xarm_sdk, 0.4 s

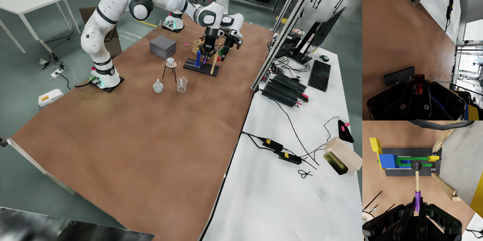R 568 -81 163, 3 -19 -98, 99 15 0, 16. L 671 52 127, 4 -77 -64, 8 -64 77, 16. Camera 860 -1147 876, -22 54 -81, 89 46 7
right.set_servo_cartesian([567.5, -80.8, 163.1, -179.9, 10.9, 98.6])
right.set_gripper_position(153)
left.set_servo_cartesian([670.5, 51.7, 126.9, 130.0, 2.2, 4.9])
left.set_gripper_position(156)

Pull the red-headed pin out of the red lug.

right.set_servo_cartesian([568.6, -77.2, 187.6, -179.6, 10.6, 97.6])
right.set_gripper_position(0)
left.set_servo_cartesian([670.5, 51.7, 126.8, 130.0, 2.2, 4.9])
left.set_gripper_position(0)
